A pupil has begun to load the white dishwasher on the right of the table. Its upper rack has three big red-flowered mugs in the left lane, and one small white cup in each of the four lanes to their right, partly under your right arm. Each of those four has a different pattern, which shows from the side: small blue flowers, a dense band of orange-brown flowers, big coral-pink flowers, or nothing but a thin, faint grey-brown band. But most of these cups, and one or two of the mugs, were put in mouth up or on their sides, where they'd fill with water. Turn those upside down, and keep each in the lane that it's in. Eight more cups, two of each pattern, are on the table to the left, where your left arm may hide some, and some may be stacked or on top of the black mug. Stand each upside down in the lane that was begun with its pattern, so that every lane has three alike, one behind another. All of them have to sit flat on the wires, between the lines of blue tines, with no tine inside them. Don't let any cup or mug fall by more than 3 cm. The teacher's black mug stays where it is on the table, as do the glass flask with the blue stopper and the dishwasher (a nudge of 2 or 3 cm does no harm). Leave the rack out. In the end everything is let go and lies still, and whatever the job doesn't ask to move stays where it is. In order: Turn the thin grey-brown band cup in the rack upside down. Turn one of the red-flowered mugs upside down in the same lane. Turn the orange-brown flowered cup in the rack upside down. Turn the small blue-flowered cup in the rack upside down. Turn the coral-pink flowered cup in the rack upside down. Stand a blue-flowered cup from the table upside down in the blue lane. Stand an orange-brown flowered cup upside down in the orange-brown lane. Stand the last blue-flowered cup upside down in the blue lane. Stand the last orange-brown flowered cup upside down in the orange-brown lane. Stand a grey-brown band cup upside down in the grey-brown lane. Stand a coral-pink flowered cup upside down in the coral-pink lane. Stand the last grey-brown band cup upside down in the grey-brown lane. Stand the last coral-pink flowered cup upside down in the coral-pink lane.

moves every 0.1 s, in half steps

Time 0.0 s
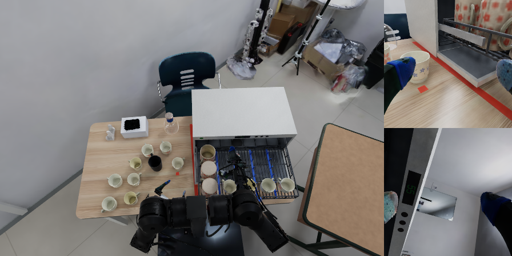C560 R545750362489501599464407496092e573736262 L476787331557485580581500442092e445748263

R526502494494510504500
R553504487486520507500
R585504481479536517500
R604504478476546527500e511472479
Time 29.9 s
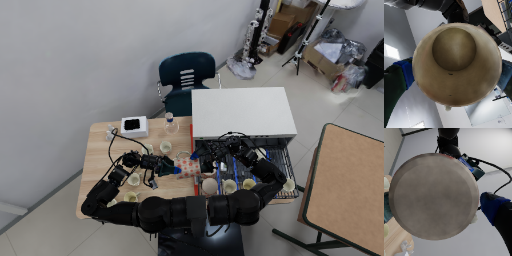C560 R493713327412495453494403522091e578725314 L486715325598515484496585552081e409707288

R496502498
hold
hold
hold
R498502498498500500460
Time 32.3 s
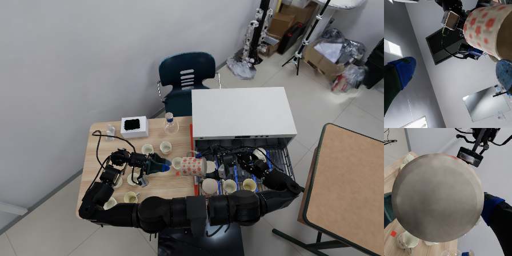C560 R500731335401513489483427566081e588719301 L475713327598513485497585553091e408705285

R520540531450550473490 L498502498
R518532535451552475490 L498504498
R516528537453550477490
R516526539455550477490
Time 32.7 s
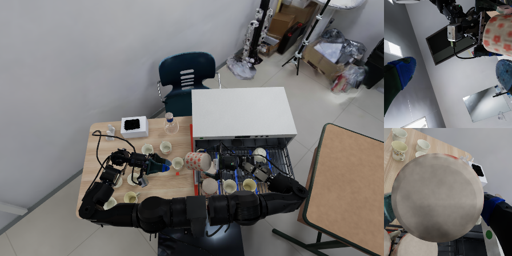C560 R504739344408533519504459591081e591714297 L475713327598513484497585553091e408705285

R513524545457552477490e501490510
R513518549459550475490
R511512553463550476490
R506508557463552478490
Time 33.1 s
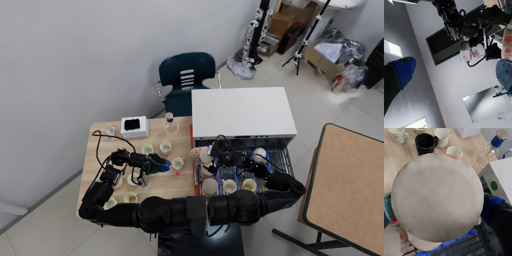C560 R508746354429559538537487592081e588716302 L475713327598513484497585553091e408705285

R504508556463552478490
R504510560463554476490
R508514563462554474490
R509514555464550472490
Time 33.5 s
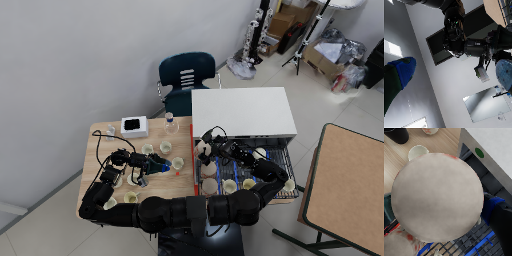C560 R510751363458583537569504572081e578722317 L475713327598513484497585553091e408705285

R511514553470546470490
R516518537480536473490
R521520523485530477490
R517512513493518486490
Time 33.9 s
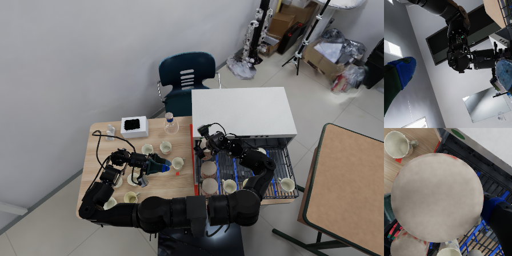C560 R512757367480594527585503553081e569720327 L475713327598513484497585553091e408705285

R507498514502506494490e501482508
R505490514508500499490e506482504
R507490512508500499490
R507490512506500498490
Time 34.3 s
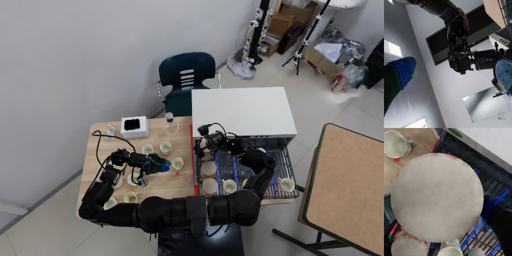C560 R512757367481595527586503552081e569719328 L475713327598513484497585553091e408705285

R503490512506500498490
R503492510
R504496506
R502498504
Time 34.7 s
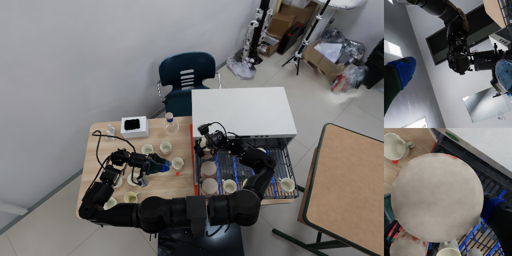C560 R513756368482594529586501551081e569718327 L475713327598513484497585553091e408705285

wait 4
R506514496500494500490
R512526495500488498490
R511546489496492498490
R501558486494494500490e507510490
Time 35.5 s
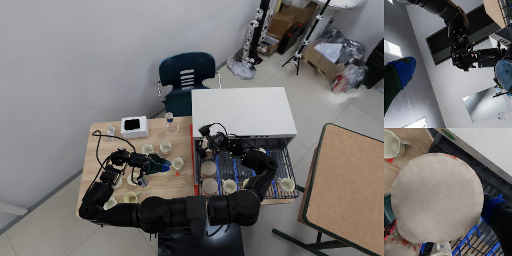C560 R514761369481594530583499556081e570720326 L475713327598513484497585553091e408705285

R499562490e503514490
R502562492
R500560494
R499562492
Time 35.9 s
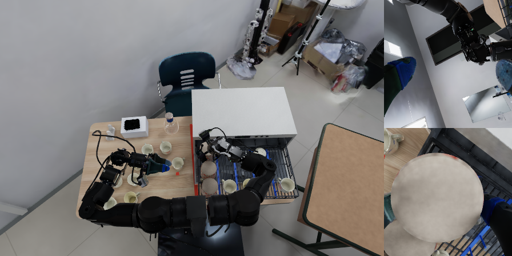C560 R515772369481594529583500556081e570723324 L475713327598513484497585553091e408705285

R495554492
R497550492
R496538494500500500490e491530485
R496530494e493528486
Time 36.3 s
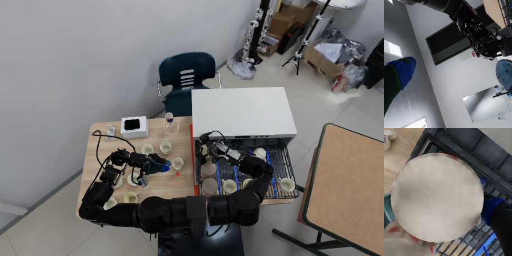C560 R515780369481594530583499556081e569727322 L475713327598513484497585553091e408705285

R494520494498498502490
R494514496
R496506498
R496506496
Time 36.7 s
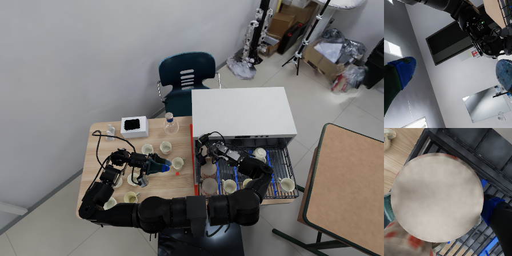C560 R514781369480594529582499557081e568728322 L475713327598513484497585553091e408705285

R496506494
R496506494
R496504494
R496504494
R496504496
R496502496
R498502496
R500502496
R500502496
R500502496
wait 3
R500502498500500500514
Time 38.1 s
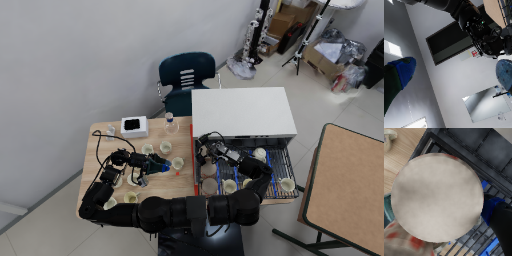C560 R514781369480593530582499557081e568728322 L475713327598513484497585553091e408705285

R500500498500500500511
R502486496502500502510
R506470496
R510450493
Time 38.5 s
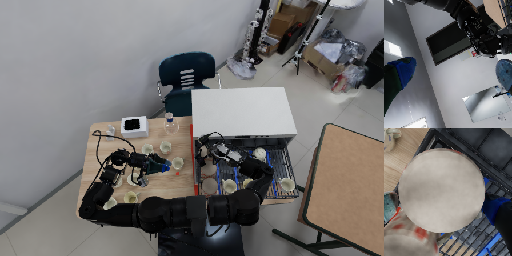C560 R514778367479593529582500558091e570728321 L475713327598513484497585553091e408705285

R511438491504500500500
R513446481497510512500
R516464465485522523500
R538488432474538530500
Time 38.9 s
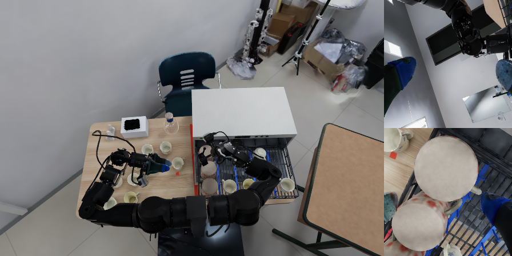C560 R517769362471592526587514548091e576725316 L475713327598513484497585553091e408705285

R552504405468546536500
R570508402470546530500
R576500415477544521500e556474377
R570496432485536509500e529490386
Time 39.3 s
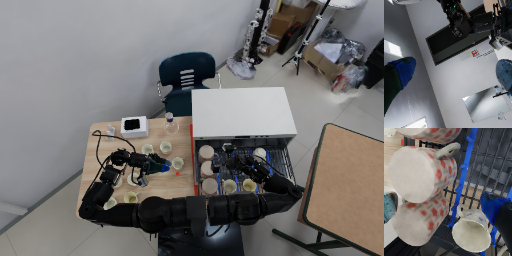C560 R530769345460589521592537515091e588721295 L475713327598513484497585553091e408705285

R562496440490530505500
R572494442490524497500
R580490443493522492500
R598484444495514482500e490488399
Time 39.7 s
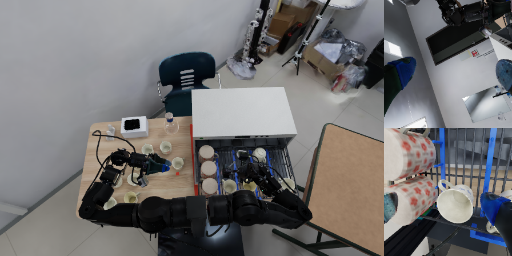C560 R544767336465591524593536499091e590718278 L475713327598513484497585553091e408705285

R612480443496510472500e474502398
R611490453497496458500
R595498462493476451500
R557514480492472461500
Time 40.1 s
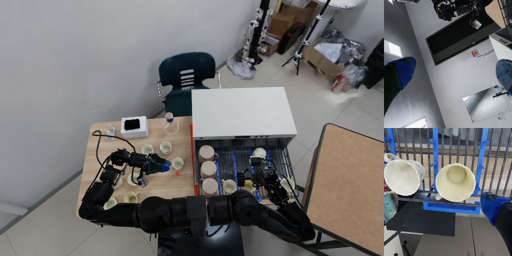C560 R563766327490598519599509506091e588716266 L475713327598513484497585553091e408705285

R532524496496480474500
R512518499497488488500
R506506500e506484506
R504502502e504488502
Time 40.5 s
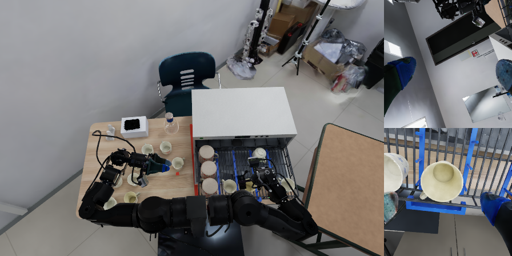C560 R566768327497598517599501514091e590713268 L475713327598513484497585553091e408705285

hold
hold
hold
hold
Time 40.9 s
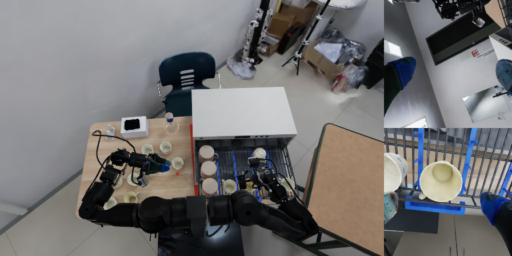C560 R566768327497598517599500514091e590712269 L475713327598513484497585553091e408705285

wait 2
R501514492498498500492
R501528484496494502492
R501550480494492502495
R501564486494494500500
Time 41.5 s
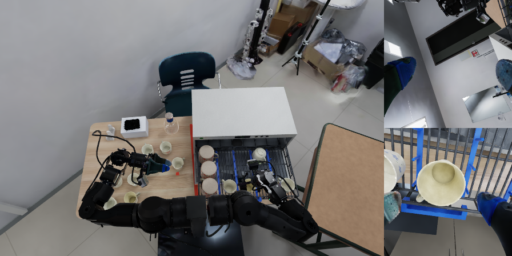C560 R566775325495599516599502517084e590712269 L475713327598513484497585553091e408705285

R501558492496498498500
R504544502502500498500
R503526510506500498500
R503518510504500498500
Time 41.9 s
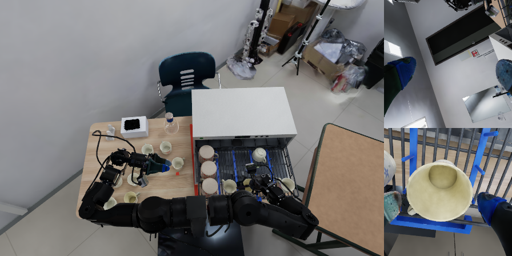C560 R566783324496599516599502517084e591711272 L475713327598513484497585553091e408705285

R501506510
R502502506
hold
hold
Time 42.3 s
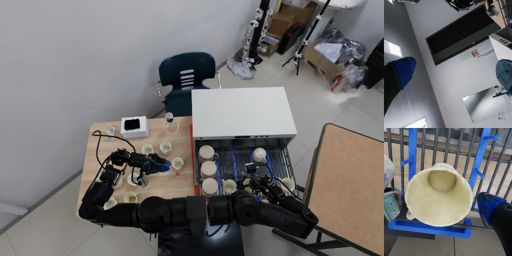C560 R566784325496599516599501517084e592711273 L475713327598513484497585553091e408705285

hold
hold
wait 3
R500500500502500500460
R500500500502500500460
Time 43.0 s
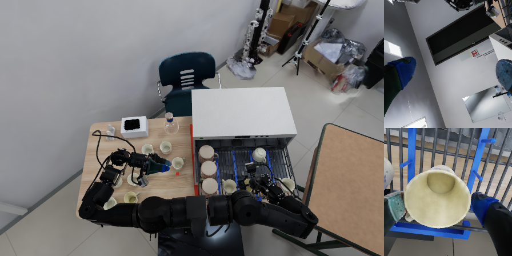C560 R566784326497598518598500517067e592711273 L475713327598513484497585553091e408705285

R500500498500500500460
R500500498498500500460
R500500498500500500460
R500500498500500500460
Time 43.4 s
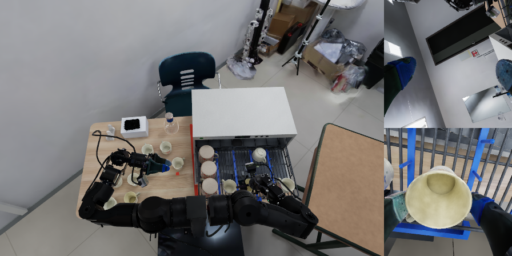C560 R566784326497598518599500517063e591711272 L475713327598513484497585553091e408705285

R498482502502500500490 L512496499512500505500
R498462508504500500490 L524492500521500509500
R497442514508500502490 L534486502533502516500
R499432512508500504490 L538484506543504519500
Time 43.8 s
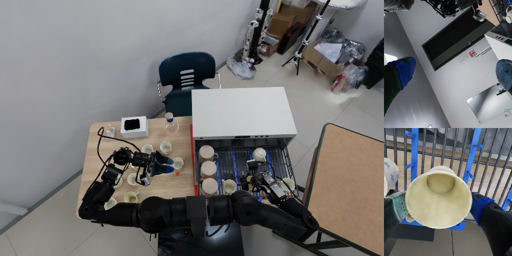C560 R567776328497598521599500517063e590712269 L479713328596525488489575565091e408705286

R492448528521490515490 L540480509549508521500
R485470547535480524490 L538480508551512525500
R470480562544472527490 L534480508550516527500
R459478578553464523490 L532480506550518527500
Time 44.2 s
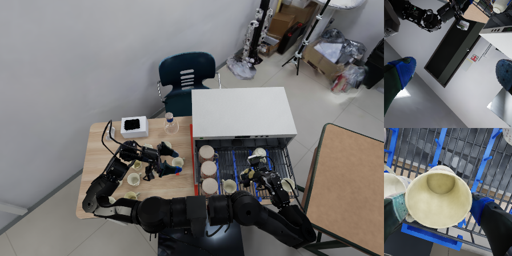C560 R562769337476588542593508535063e587715264 L485711331589545493482548586091e410706294

R445470581557456520490 L528484506548520529500
R443466577557454516490e499528522 L526484504548522531500
R436458568558452510490e502526530 L522486503546522533500
R434452562558452508490 L520488501546524533500
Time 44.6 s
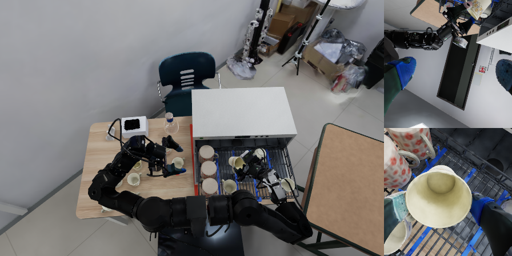C560 R549762351451563560575496566063e588719268 L489709332575566499487516598091e414704305

R429448546556446504490 L518492501544524535500
R429448538554446499490 L516494501542524539500
R426448525552446497490e518484559 L512500501536520538500e526440536
R427446519552446495490e520478565 L508504502532518538500e523434523
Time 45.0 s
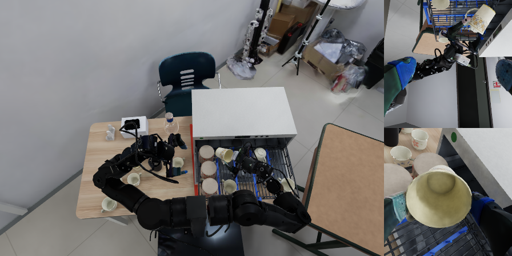C560 R534753357428542556545467583063e589720278 L490710333556582508500491600091e419697314

R429446508553446489490 L506510504524512530500
R430442504553448489490 L510512503517510521500
R426438491553446489490 L506510500507506510500
R425438483553444489490e495504552 L502504502504502504500e497474488
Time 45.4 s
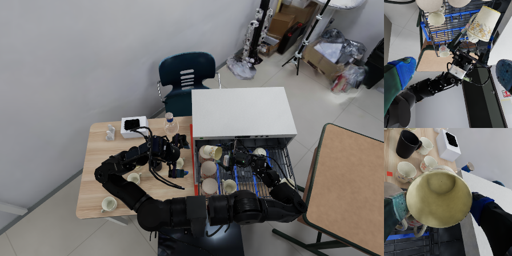C560 R519743356413533538508435575063e589722288 L491712334547587513507482598091e421691316

R428442469553444485490e499494552 Le491470481
R430444462553444481490 L496496504
R433444452551444479490 L500494500
R433442444551444479490
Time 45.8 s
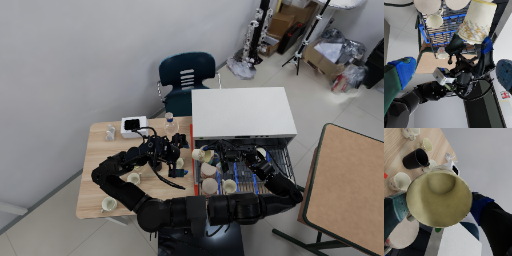C560 R506735347409538514472415545063e588722298 L491712334546588514506481598091e420688314

R442438438549448481490e492482556 Le495482488
R448436439545452485490e490474558 Le495480486
R461450453535464490490
R468460468526474498490
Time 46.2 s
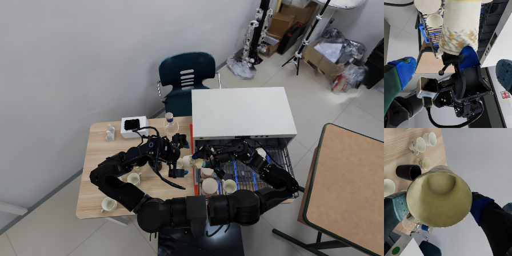C560 R497725337411545499455411511063e586719307 L491712334546588514506481598091e420686313

R483478483512486501490
R492490494504494500490e501486508
Re504486502
R500496502
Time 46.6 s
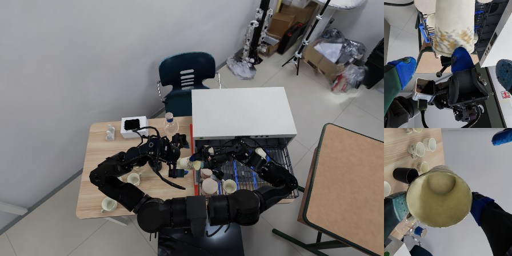C560 R495724335411546496454411506063e585718309 L491712334546588514506481598091e420686313

R500494502
R500494500
R500494500
hold
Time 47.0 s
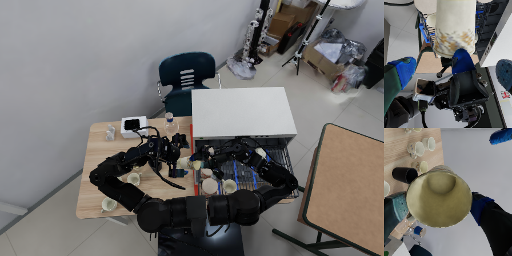C560 R495723335411545496455411505063e585718309 L491712334546588514506481598091e420686312

hold
hold
hold
L504514502494502500500
L508528502488504499500
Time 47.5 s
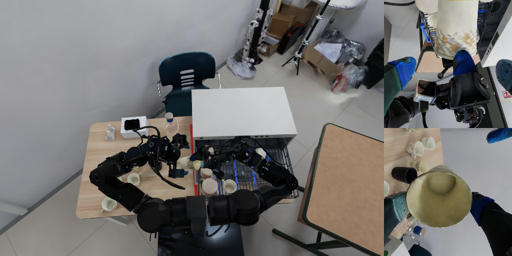C560 R495723335411545496455411505063e585718309 L492713334546588512507483598091e420686313

L516542501490504501500
L522548499494504502500
L522546497
L520544499
